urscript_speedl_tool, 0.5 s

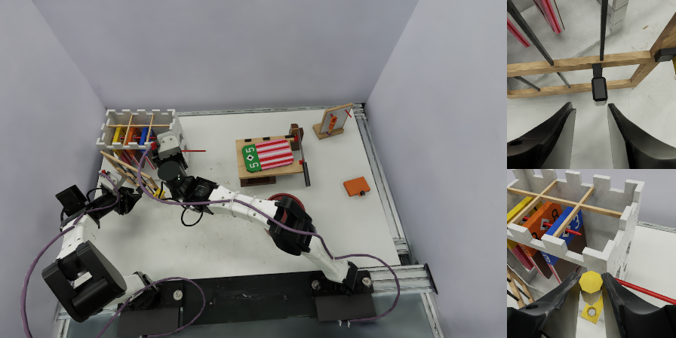R -280 733 478, -43 8 90, 90 8 43, 19. L -414 866 393, 49 41 77, 84 2 -55, 30. Camera 995, -1 87 49, 100 1 0

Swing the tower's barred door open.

speedl(in_tool([-0.022, -0.001, 0.006, 0.00, -0.03, -0.01]), a=5) # right
rq_move(255) # right
speedl(in_tool([0.043, -0.037, -0.067, 0.43, -0.16, -0.29]), a=5) # left
rq_move(197) # left
